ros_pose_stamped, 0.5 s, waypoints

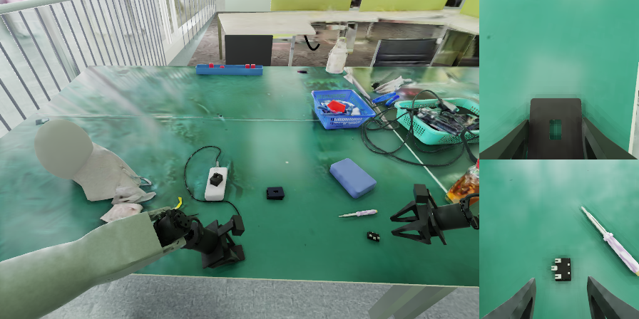R 529 -365 77, 26 70 -67, 92 -39 -5, 44. L 490 77 14, 14 -63 -76, -98 -20 -1, 45. Base. Camera 155 61 624, 77 0 -64, -1 -100 0
right_pose: {position: {x: 0.5289, y: -0.3646, z: 0.0773}, orientation: {x: -0.769, y: -0.494, z: -0.325, w: 0.244}}
right_gripper: {position: 0.0445}
left_pose: {position: {x: 0.4903, y: 0.0773, z: 0.0138}, orientation: {x: 0.727, y: -0.594, z: 0.270, w: 0.213}}
left_gripper: {position: 0.0450}
base: {forward: 0.0000, left: 0.0000, turn_left: 0.000}

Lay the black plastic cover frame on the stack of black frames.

right_pose: {position: {x: 0.5293, y: -0.3654, z: 0.0763}, orientation: {x: -0.768, y: -0.495, z: -0.325, w: 0.244}}
right_gripper: {position: 0.0450}
left_pose: {position: {x: 0.5044, y: 0.0739, z: 0.0524}, orientation: {x: 0.728, y: -0.592, z: 0.276, w: 0.207}}
left_gripper: {position: 0.0000}
base: {forward: -0.0008, left: -0.0007, turn_left: 0.000}
